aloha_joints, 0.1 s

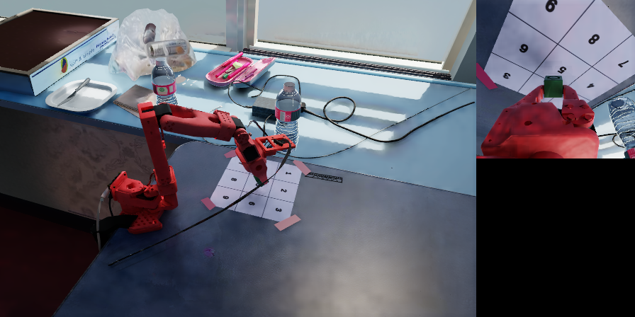R joints -36 -4 29 42 93, 187 143 37, 32 23 -92, -60 80 -1, 21. Camera 288 -372 529, -22 73 -65, 95 30 1
[-0.630, -0.065, 0.506, 0.730, 1.629, 0.18]

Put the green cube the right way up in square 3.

[-0.593, -0.230, 0.790, 0.446, 1.630, 0.07]
